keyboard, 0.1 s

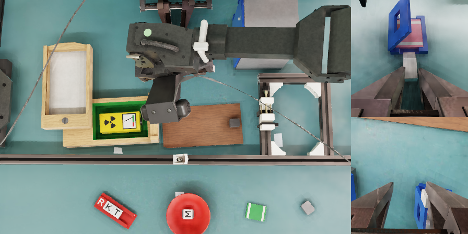R 20 761 227, 41 91 0, -91 41 -1, 35. L -5 792 319, 3 53 -85, -100 1 -3, 13. Camera 804, -1 98 18, 100 1 0

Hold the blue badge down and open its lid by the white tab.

R> d4 x1 L> x13
